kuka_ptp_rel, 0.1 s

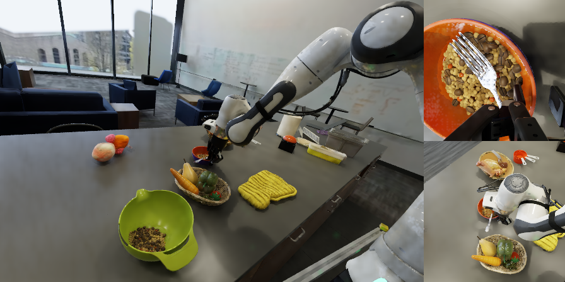R joints 7 35 10 -115 -22 160 -51, 611 195 46, 20 4 -98, -98 7 -20, 31. Camera 25 572 476, 77 -47 -42, -43 -88 21

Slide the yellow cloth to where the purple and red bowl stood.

PTP_REL {A1 -0.39, A2 -1.20, A3 0.49, A4 -0.67, A5 0.30, A6 -0.61, A7 -0.25}
GRIP(36.5)
